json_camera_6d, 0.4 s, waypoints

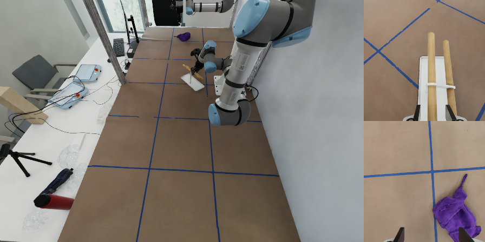R -21 -1111 1647, 2 63 78, 12 -77 62, 88. L 110 -414 1218, -25 24 94, 80 -49 33, 42. Camera 917, -1 -57 -82
{"right": {"position": [-0.021, -1.111, 1.647], "rotation": [-0.993, -0.078, 0.090, 0.118, -0.774, 0.622], "gripper": 0.088}, "left": {"position": [0.110, -0.414, 1.218], "rotation": [-0.542, -0.838, 0.068, 0.804, -0.493, 0.334], "gripper": 0.042}}

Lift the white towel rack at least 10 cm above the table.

{"right": {"position": [-0.021, -1.111, 1.647], "rotation": [-0.993, -0.078, 0.090, 0.118, -0.774, 0.623], "gripper": 0.088}, "left": {"position": [0.110, -0.401, 1.236], "rotation": [-0.538, -0.840, 0.073, 0.806, -0.488, 0.334], "gripper": 0.036}}
